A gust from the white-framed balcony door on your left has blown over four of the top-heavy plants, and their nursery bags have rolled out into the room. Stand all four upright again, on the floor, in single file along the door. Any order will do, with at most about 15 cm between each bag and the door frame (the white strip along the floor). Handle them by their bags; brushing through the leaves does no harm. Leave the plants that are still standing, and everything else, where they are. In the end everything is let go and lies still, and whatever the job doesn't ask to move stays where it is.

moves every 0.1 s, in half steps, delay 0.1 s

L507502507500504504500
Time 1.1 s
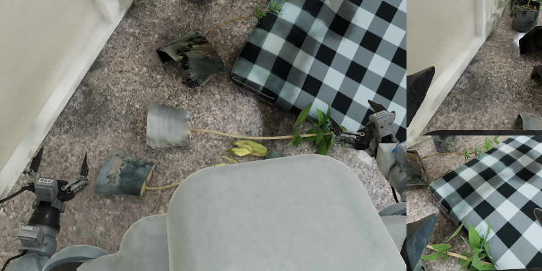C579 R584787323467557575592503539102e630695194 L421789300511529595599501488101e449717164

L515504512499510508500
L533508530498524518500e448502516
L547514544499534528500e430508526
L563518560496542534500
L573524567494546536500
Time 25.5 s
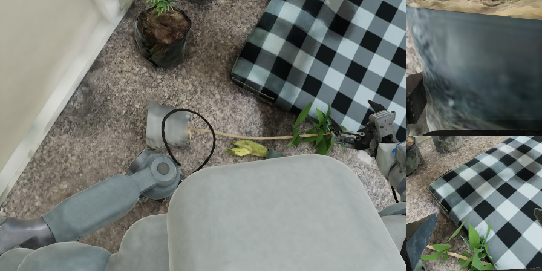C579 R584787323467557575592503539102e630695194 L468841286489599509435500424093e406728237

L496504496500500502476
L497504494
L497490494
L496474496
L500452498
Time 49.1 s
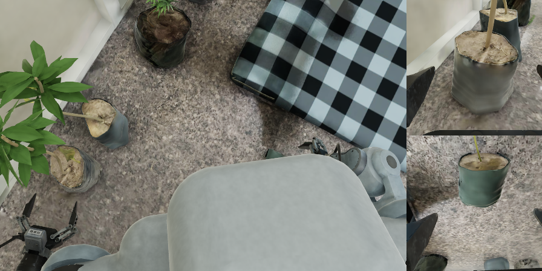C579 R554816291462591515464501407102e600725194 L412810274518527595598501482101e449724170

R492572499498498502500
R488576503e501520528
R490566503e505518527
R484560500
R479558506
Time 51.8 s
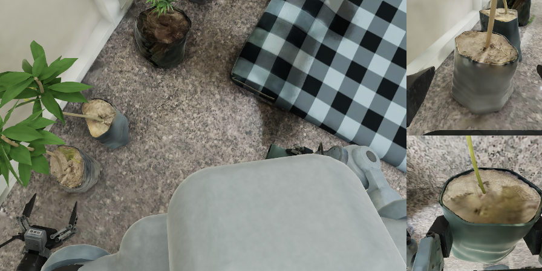C579 R548824293462591514465500406060e604727201 L412810274518527595598501482101e449724170

hold
R498496502
R498496502
R498496502
R498496502
R498496502
R498496502
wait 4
R498500502504494496490
R496500504509490495490
R482500512517478490490
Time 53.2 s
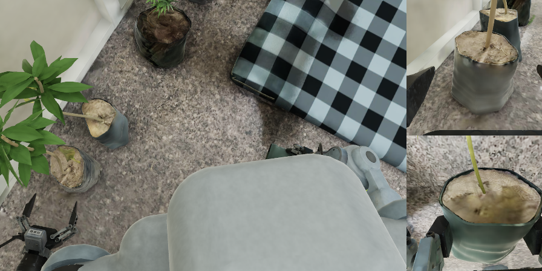C579 R548824293463592516468503405060e605727201 L412810274518527595598501482101e449724170

R472500517526468485490
R448498530532460484490
R433498538536456482490
R420500549538452482490
R414504550538452482490
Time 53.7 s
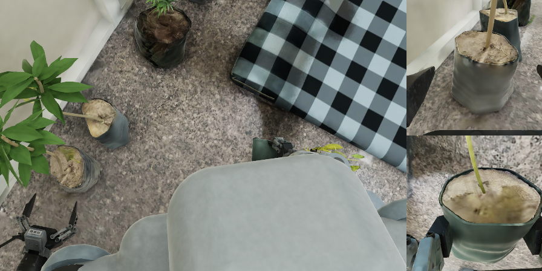C579 R536824301470590531505534406060e607729207 L412810274518527595598501482101e449724170

R407504557538452482490
R402506559538452482490
R398504563538452482490e464542562
R396506564538452482490e458540566
R394506566538452482490
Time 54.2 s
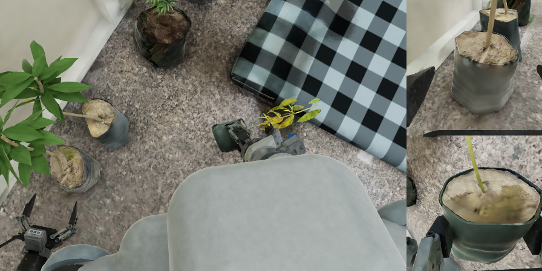C579 R513825316468582548549558435060e602738223 L412810274518527595598501482101e449724170

R395506568538452482490
R393504568538452482490
R395504568538452482490
R397506568539450480490
R399506569539450480490
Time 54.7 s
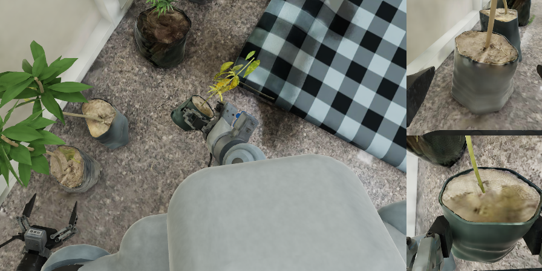C579 R489826331458571557575562478060e594744241 L412810274518527595598501482101e449724170

R403504567538452482490
R408506564539452480490
R414508560539452480490
R417506559539450480490
R427508556539452478490
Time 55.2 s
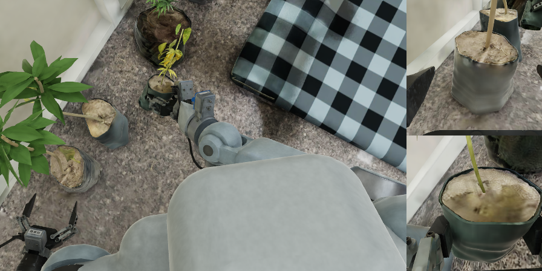C579 R463827346442559556581544538060e581744266 L412810274518527595598501482101e449724170

R431508554539452478490
R443510544537454480490
R457510539535456480490
R472512529530462481490
R481508524528468483490
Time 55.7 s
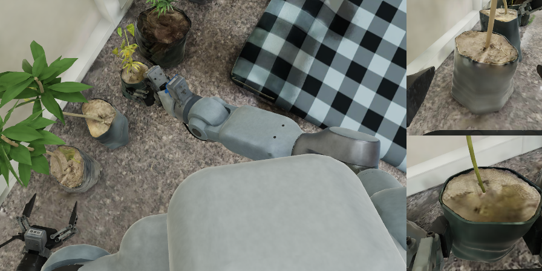C579 R451830354431554548565516574060e571740282 L412810274518527595598501482101e449724170

R488512515521476488490
R493514509517482492490
R497518508509490495490
R497520508
R499512506
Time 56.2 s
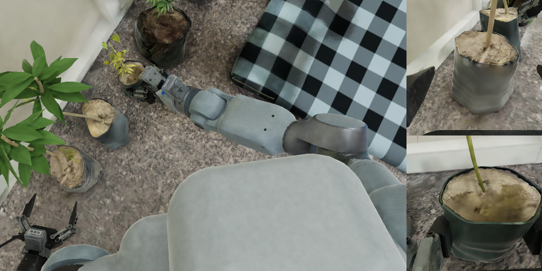C579 R449834356428554544553501585060e566737287 L412810274518527595598501482101e449724170

R508512501
R512512497
R515514496
R513514495500500498540
R512514497500500498540
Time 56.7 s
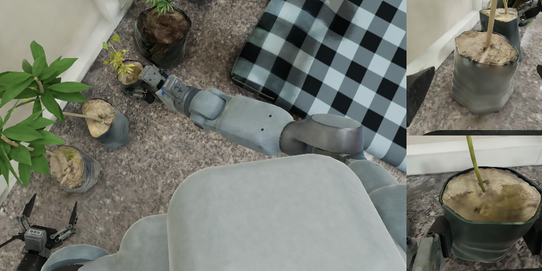C579 R448834356427553544552501585063e564737287 L412810274518527595598501482101e449724170

R510510497500498498535
R506506501502498498516
R506504501
R504504500
R502502500
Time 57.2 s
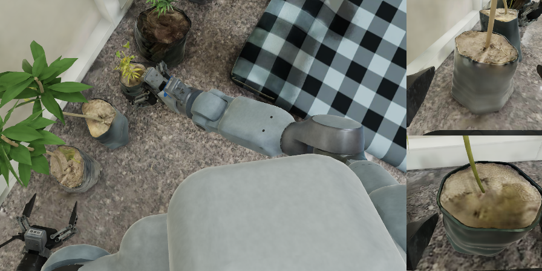C579 R449836355428553544552500585101e564738287 L412810274518527595598501482101e449724170

hold
hold
R502504500
R502504500
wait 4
R515484492
R528468483
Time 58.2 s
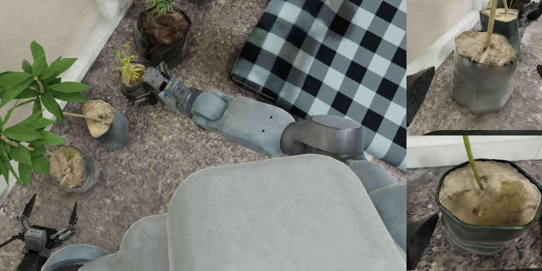C579 R450836355428553544552500585101e566737287 L412810274518527595598501482101e449724170

R543450473
R545436461
R545420459
R543412459
R528418469
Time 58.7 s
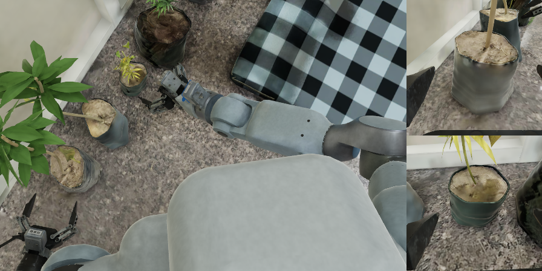C579 R464821348429554544552499585101e589735286 L412810274518527595598501482101e449724170

R517428476
R506458487
R503484494
hold
hold
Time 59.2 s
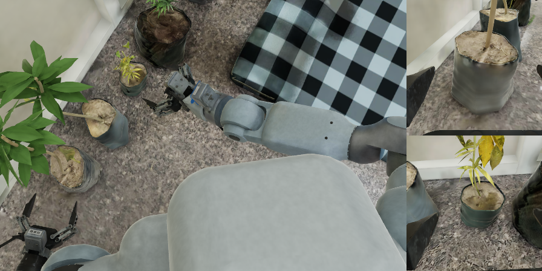C579 R466812345427553544552500586101e598732285 L412810274518527595598501482101e449724170

hold
hold
hold
hold
hold
hold
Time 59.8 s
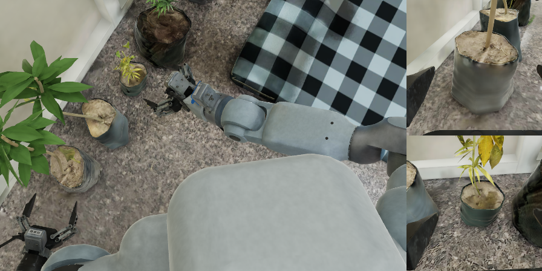C579 R466812345428553544552500586101e598732285 L412810274518527595598501482101e449724170

hold
hold
hold
hold
hold
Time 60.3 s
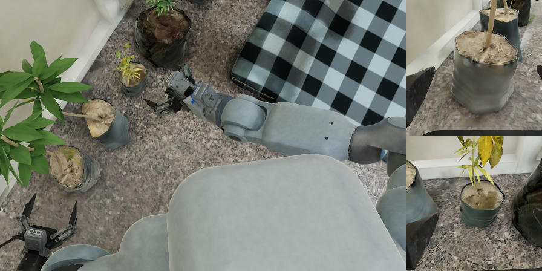C579 R467812345428553544552500586101e598732285 L412810274518527595598501482101e449724170

hold
hold
hold
hold
hold
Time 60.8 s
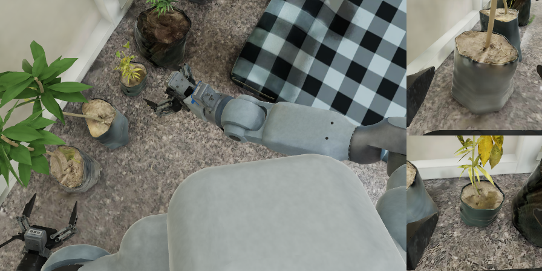C579 R467812345428553544552500586101e598732285 L412810274518527595598501482101e449724170

done
